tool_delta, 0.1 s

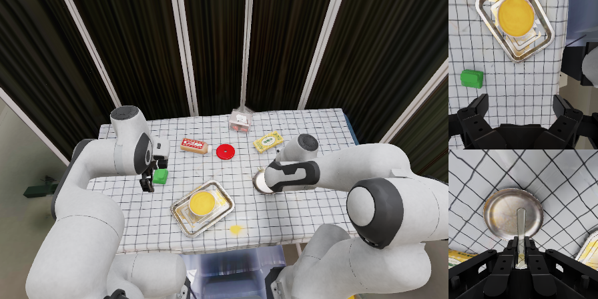R 201 976 553, -19 96 19, -68 1 -73, 8. L -257 810 440, -1 100 -4, 4 -4 -100, 85. Camera 1108, 0 82 57, 100 0 0

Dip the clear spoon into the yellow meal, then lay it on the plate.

R528479552493486485492
